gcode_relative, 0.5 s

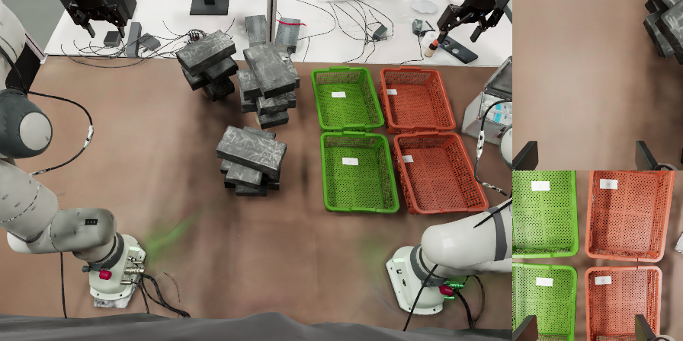R 555 -524 506, -6 -4 -100, 8 -100 3, 88. L 581 510 476, 1 3 -100, 5 -100 -3, 88. Camera -171 12 1095, 44 3 -90, 4 -100 -1

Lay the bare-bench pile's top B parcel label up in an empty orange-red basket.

T2 G91 G1 X-25.0 Y-33.2 Z-16.5 A-8.7 B1.4 C-2.5 S79.5
